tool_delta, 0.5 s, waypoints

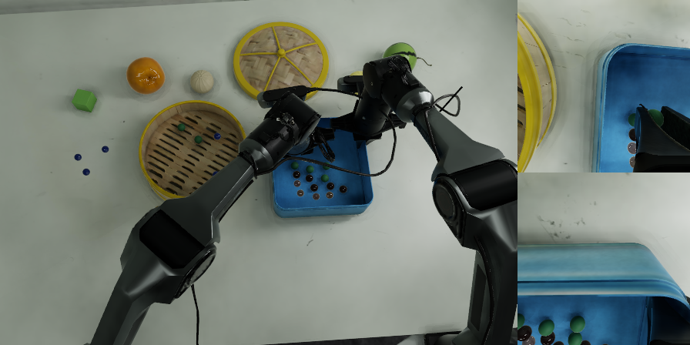R 205 830 381, 1 100 -8, 100 -1 5, 3. L 63 793 351, 8 97 21, 99 -10 9, 15. Camera 855, -1 94 35, 100 1 0

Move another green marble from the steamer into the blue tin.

R501500500499502501497 L493501536503499500493
